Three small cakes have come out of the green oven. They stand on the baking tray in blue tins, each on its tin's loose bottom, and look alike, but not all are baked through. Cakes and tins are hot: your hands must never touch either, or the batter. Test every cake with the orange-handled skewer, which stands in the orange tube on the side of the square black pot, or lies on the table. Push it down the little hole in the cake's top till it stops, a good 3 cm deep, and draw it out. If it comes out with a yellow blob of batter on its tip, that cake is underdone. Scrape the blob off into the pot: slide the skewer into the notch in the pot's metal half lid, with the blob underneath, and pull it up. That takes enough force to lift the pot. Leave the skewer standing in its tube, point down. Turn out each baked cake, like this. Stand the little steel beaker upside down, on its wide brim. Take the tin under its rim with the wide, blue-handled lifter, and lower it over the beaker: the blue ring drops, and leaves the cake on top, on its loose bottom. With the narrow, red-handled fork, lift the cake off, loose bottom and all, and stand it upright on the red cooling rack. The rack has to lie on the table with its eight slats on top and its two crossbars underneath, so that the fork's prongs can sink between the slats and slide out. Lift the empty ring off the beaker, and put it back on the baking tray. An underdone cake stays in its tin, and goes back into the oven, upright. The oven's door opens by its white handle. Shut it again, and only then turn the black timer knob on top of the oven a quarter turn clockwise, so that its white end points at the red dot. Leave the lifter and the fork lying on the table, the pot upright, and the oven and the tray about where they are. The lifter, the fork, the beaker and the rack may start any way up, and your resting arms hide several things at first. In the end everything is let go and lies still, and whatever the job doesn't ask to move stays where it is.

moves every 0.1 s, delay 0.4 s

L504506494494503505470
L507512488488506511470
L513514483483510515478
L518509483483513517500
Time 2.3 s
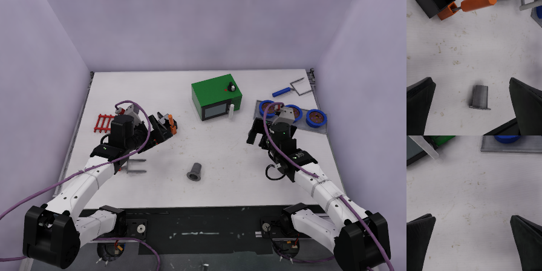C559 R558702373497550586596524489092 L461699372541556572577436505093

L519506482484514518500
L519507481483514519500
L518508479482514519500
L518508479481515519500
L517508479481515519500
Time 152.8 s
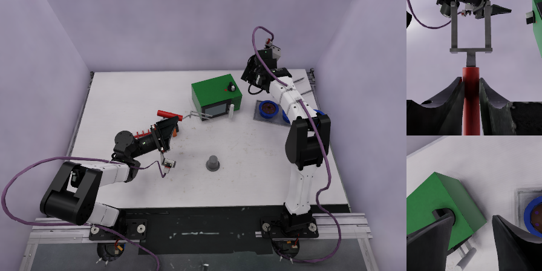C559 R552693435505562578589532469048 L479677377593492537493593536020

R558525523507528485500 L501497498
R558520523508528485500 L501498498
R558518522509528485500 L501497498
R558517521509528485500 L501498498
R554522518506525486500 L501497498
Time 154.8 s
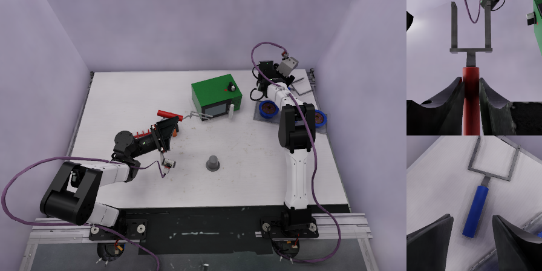C559 R591716449570541558562506422048 L480676376593492536494593536020

R515514503500505497500
R515514503500505497500
R515515502500505497500
R515516502500505497500
R515515502500505497500
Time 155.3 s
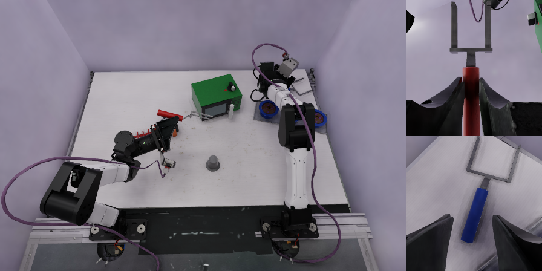C559 R592717449571540558562506421048 L480676376593492536494593537020

R515516502499505497500
R515516502499505497500
R515516502499505497500
R515517501499505497500
R515518500499505497500
R515518500499505497500
R515518500499505497500
R515518500499505497500
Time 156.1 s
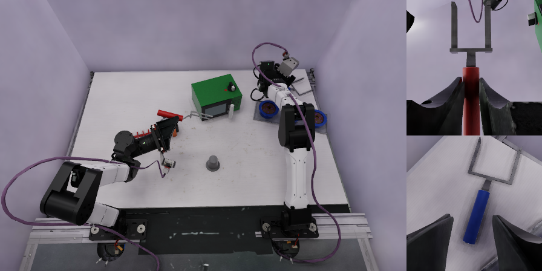C559 R592717450570540559562507421048 L480676376593492536494593537020

R515518500499505497500
R513517500498504497500
R509511500499503498500
R504502501
R500494502
R499493502
R499494502
R499494502
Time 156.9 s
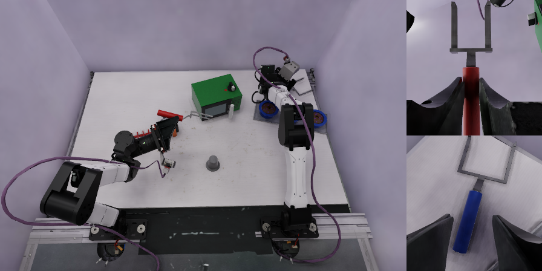C559 R596723449574540555559503419048 L480676376593492536494593537020

R499494502
R499494502
R499494502
R499494501
R499494501
R500498507501498499500 L498506494492497498490
R502502513502497500500 L496512488485495496490
R505508514502497500500 L494518482478492494490
R508515513501497500500 L493525477473491493490
R507518509 L492531480469490493490
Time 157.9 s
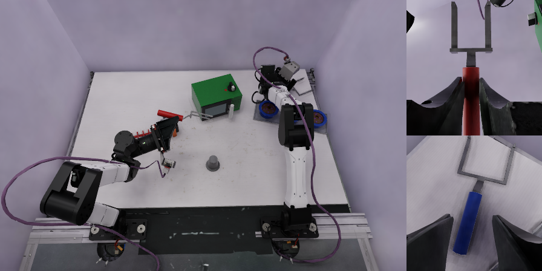C559 R596722450574539555558504419048 L480676376593492536494593536020

R505517509500497501500 L490536483467488494490
R502513510500496502500 L489539485465487494490
R501511512501496502500 L489542485464487494490
R499508510501496502500 L488544485464487495490
R498505507501497502500 L487547485463487495490
